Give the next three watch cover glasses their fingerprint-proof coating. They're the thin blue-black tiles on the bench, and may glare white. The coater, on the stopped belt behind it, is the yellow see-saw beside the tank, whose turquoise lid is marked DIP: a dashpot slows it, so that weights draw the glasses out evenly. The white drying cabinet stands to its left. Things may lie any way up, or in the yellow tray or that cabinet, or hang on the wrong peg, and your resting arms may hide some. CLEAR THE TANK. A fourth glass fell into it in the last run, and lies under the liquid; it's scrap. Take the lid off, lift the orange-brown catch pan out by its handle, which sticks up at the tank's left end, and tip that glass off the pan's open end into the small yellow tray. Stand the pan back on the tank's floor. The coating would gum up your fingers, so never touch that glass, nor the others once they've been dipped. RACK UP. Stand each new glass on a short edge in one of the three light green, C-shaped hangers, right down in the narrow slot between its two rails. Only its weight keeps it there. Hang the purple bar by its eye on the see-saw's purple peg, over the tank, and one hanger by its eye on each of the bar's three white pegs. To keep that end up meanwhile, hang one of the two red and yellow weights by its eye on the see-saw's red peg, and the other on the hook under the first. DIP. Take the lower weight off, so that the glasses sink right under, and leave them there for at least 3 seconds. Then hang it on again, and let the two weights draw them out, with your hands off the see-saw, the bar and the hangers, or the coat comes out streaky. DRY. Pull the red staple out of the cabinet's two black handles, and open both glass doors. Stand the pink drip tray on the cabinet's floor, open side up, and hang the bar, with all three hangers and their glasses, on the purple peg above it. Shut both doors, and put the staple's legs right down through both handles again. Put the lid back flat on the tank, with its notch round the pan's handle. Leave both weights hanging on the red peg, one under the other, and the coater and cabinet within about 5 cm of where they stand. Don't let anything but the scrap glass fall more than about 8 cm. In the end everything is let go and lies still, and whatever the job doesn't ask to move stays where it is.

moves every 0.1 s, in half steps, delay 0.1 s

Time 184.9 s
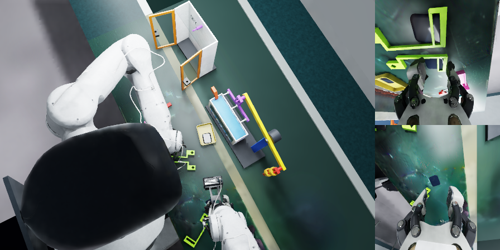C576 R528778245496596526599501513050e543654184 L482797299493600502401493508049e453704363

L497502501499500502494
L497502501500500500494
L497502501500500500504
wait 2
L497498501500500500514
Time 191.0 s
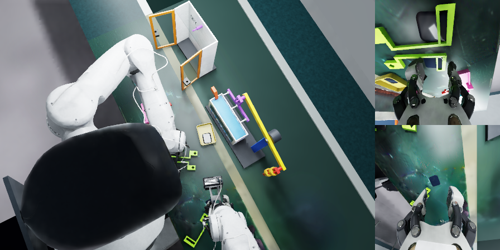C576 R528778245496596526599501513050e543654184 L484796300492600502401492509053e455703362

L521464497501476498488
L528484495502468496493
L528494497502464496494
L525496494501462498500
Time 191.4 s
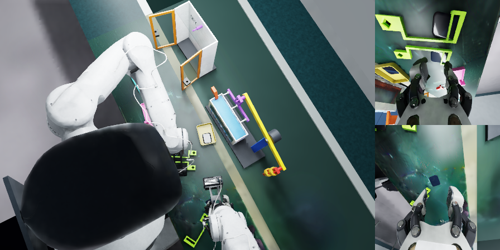C576 R528778245496596526599501513050e543654184 L487791300492600501401492489037e455702363

L525496494501462498500e512500492
L527496495501464498500e514496493
L529496498501464498500
L528496497501464498500
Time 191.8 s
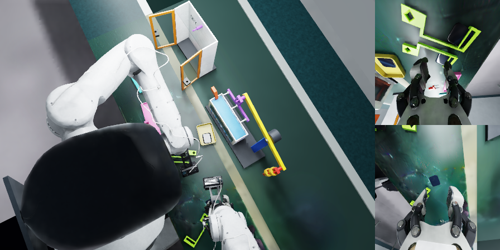C576 R528778245496596526599501513050e543654184 L491790299492600500408493462036e457703362

L524496496501464498500
L522498495501464498500
L524498496501462498500e514496493
L525496494501462498500e519492493
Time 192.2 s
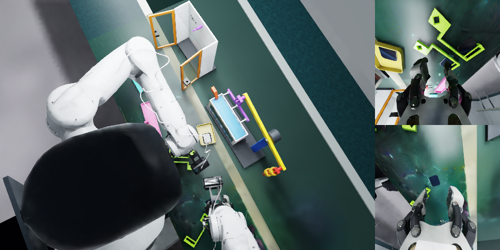C576 R528778245496596526599501513050e543654184 L495790299493600498421493439036e458705360

L529494498502464496500
L526496496501464498500
L525496494501464498500
L525496494500464500500
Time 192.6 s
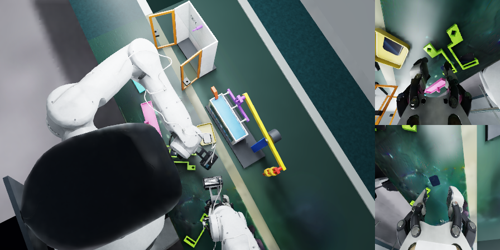C576 R528778245496596526599501513050e543654184 L500789299495600498441495419036e460705359

L522498495498464499500e512500492
L524498496501462498500e512498492
L518496499503480499500
L515496496501484498500
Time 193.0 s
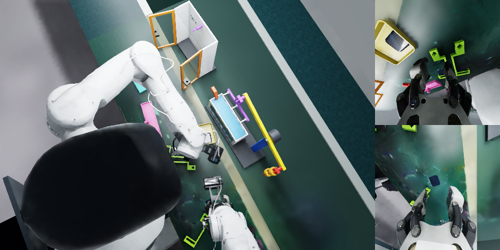C576 R528778245496596526599501513050e543654184 L503789298496600497463496407036e461706357

L515496496501478498500
L515498496498476499500
L513498495498478499500
L515498496500476500500e508500493
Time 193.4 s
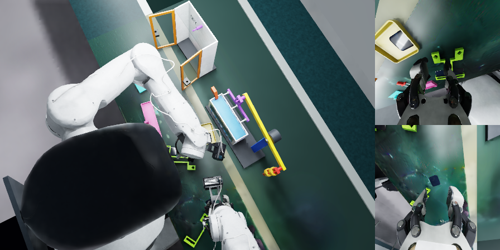C576 R528778245496596526599501513050e543654184 L506789298497600497477496403036e462707356

L516496494500476500500e510500492
L514496498501486498500
L507498499
hold
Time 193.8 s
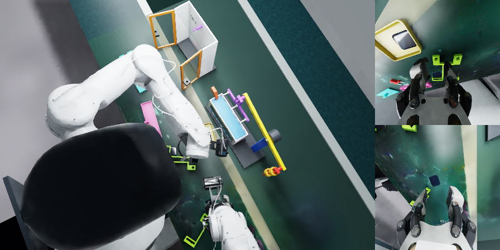C576 R528778245496596526599501513050e543654184 L507789298497600496490496401036e463707355

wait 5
L497510501501498498500
L497520503
L494520504
L496518505
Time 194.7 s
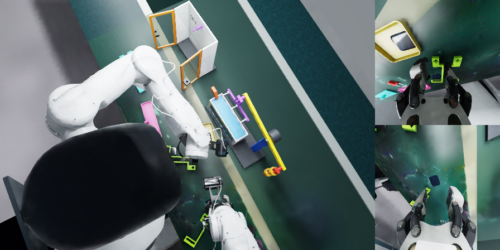C576 R528778245496596526599501513050e543654184 L508791298499600496491496400036e462709354

L497518503
L497516503
L497514501
L497516501
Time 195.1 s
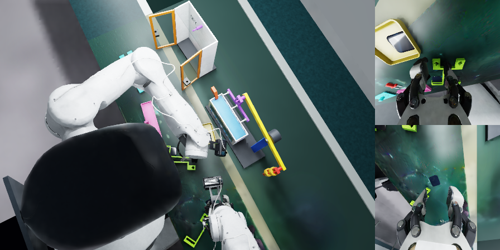C576 R528778245496596526599501513050e543654184 L507794298499600496492496400036e462710354

L497516501
L497510501502500501464
L498504499503500499464
L498500499500500500478
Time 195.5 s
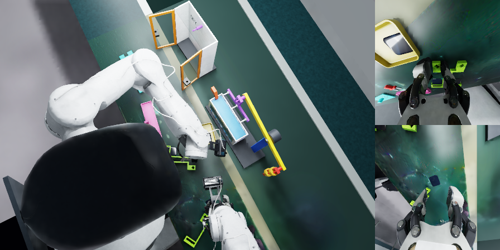C576 R528778245496596526599501513050e543654184 L507796298499600497492497400020e461711353

L497500501500502500482
L497500501500502500482
L499500502500500500482
L499500502
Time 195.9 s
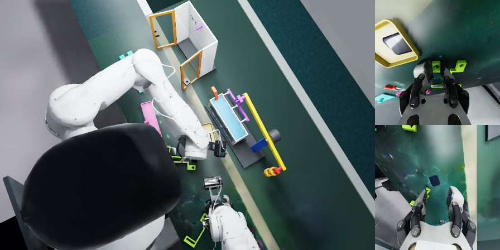C576 R528778245496596526599501513050e543654184 L507796298499600497491497400018e461711354

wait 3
L498482499500500485490
L496462498498500471490
L488452497496500465490
L486448496496500465490
L485446495496500465490
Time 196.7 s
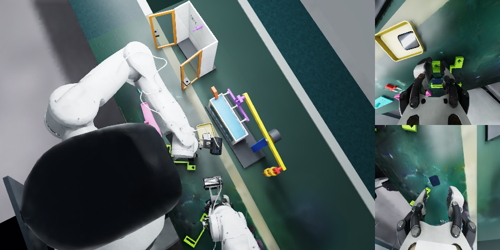C576 R528778245496596526599501513050e543654184 L506788299520598496492498400018e453710359

L485444500496500465490e417518524
L490448507497496468490e400542507
L499454511496488470490
L510458516496484470490
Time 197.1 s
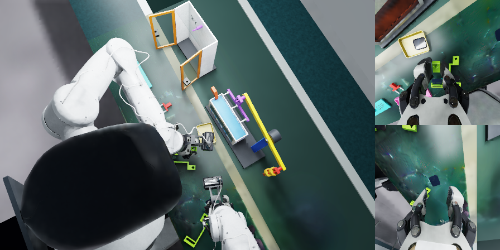C576 R528778245496596526599501513050e543654184 L505778300546589496493500400018e437714363

L517458521498484471490
L520458524498482471490
L520458524499482469490e427538467
L519462526501482470490
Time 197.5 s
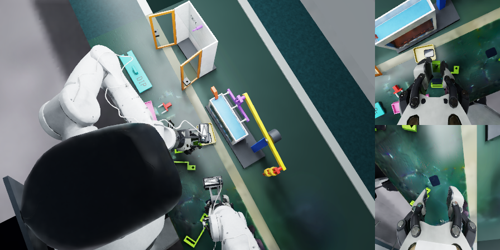C576 R528778245496596526599501513050e543654184 L508769305566575503504500400018e422721360

L518462524502482472490
L522460523503482470490
L522460523503482470490
L521460527504482471490
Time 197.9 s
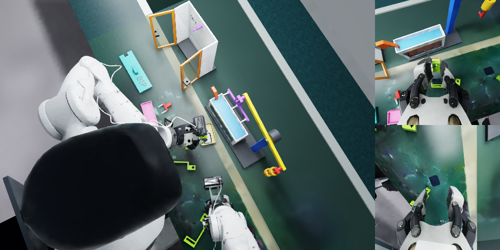C576 R528778245496596526599501513050e543654184 L513760309580558513516500401018e411727352

L521462527506482472490
L522462528507482470490
L523464526507482470490
L522462528511482472490
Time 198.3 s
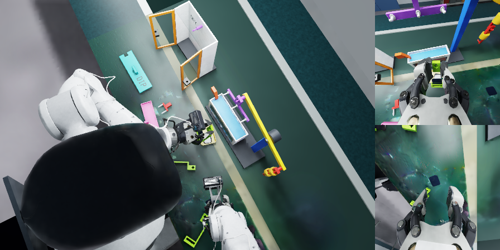C576 R528778245496596526599501513050e543654184 L517752314589537526528501404018e405733343

L522462528511482472490
L523462530511482472490
L523464530512482473490
L523474526508488482490e499524440
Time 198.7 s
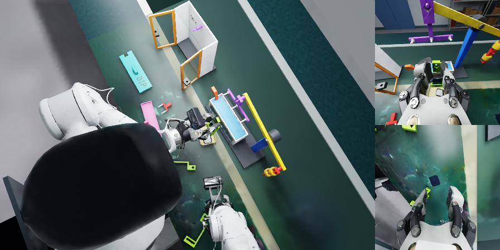C576 R528778245496596526599501513050e543654184 L522744319591514539540501408018e404738333

L521488521504492491490e498518446
L516492518502494495490
L514494513502496496490
L513492510502496495490e498510457
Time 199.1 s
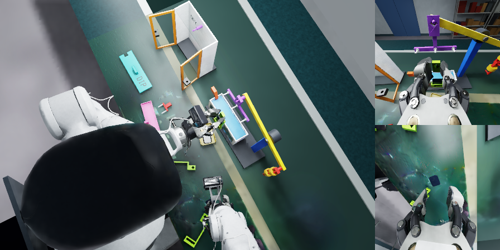C576 R528778245496596526599501513050e543654184 L526741322589506544544502410018e404741324

L513492510502496495490e494512445
L508500512
L509498513501496498490
L511494509e498506455
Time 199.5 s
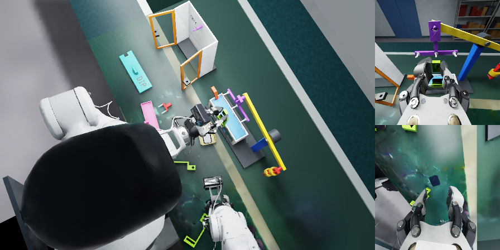C576 R528778245496596526599501513050e543654184 L528740324589502546546502411018e404743317

L508496506e495506458
L497504507
L498504504
hold
